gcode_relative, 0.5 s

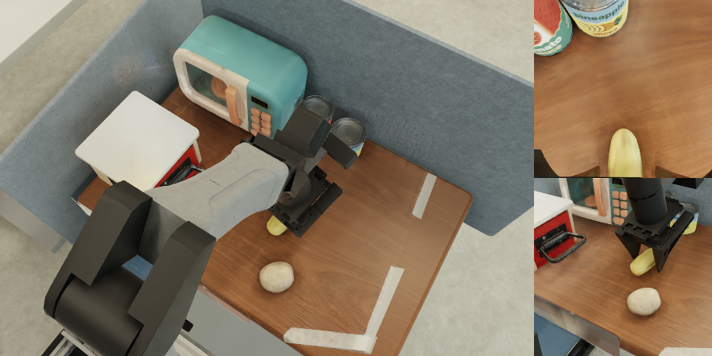R 326 -12 20, 33 -11 -94, -25 -97 2, 60. Camera 67 -134 747, 38 23 -90, 53 -85 0

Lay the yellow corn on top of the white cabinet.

G91 G1 X0.8 Y0.0 Z-0.3 A0.0 B0.0 C0.0 S58.3
